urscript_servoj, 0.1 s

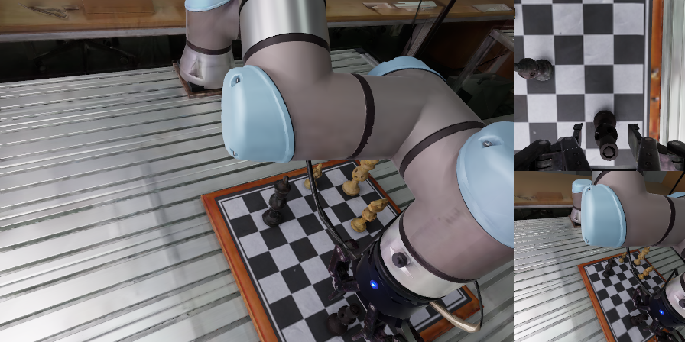R joints 76 -57 87 -120 -90 76, 684 -37 69, -1 0 -100, 100 0 -1, 52. Camera 722 -272 500, -55 39 -74, 42 89 16
servoj([1.3184, -1.0024, 1.5108, -2.0893, -1.5727, 1.3289])
rq_move(108)

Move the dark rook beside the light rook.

servoj([1.3181, -0.9986, 1.5089, -2.0913, -1.5727, 1.3287])
rq_move(221)
